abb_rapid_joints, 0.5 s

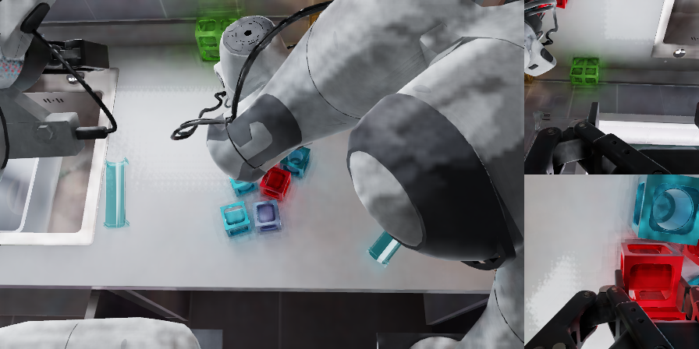R joints 29 20 6 -135 -6 156 -38, 413 66 33, 0 0 -100, -98 22 0, 45. L joints 3 -64 8 -161 2 127 5, 350 288 402, 49 0 -87, -3 100 -2, 88. Camera -2 2 912, 37 7 -92, 2 -100 -7
T_ROB_R: MoveAbsJ [28.7,20.2,5.9,-135.4,-6.2,156.3,-38.5], vmax, fine, tool0;
T_ROB_R: g_MoveTo 45.3;
T_ROB_L: MoveAbsJ [2.8,-63.5,7.7,-160.7,2.2,127.1,4.6], vmax, fine, tool0;
T_ROB_L: g_MoveTo 87.6;

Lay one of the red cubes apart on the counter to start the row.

T_ROB_R: MoveAbsJ [27.4,9.8,4.3,-136.3,-2.1,146.7,-30.6], vmax, fine, tool0;
T_ROB_R: g_MoveTo 4.8;
